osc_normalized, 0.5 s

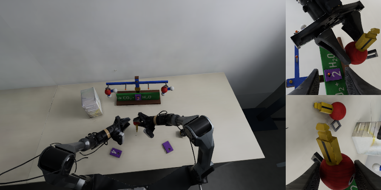R 312 -1 93, 25 81 -52, 26 46 85, 45. L 291 53 157, 54 -78 -31, -30 16 -94, 35. Camera -87 -25 983, 56 -3 -83, -9 -100 -3

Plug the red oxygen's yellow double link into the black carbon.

[-0.145, -0.027, 0.025, 0.097, 0.186, 0.053, 1.00, -0.233, -0.034, -0.088, 0.075, 0.040, -0.221, 0.33]
